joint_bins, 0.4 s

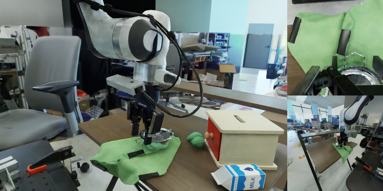R joints -7 34 15 -117 -13 142 17, 544 93 45, -14 1 -99, 0 100 1, 62. Camera 254 -325 309, 56 78 -26, 81 -58 0

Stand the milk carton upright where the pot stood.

109 110 127 105 139 159 127 177
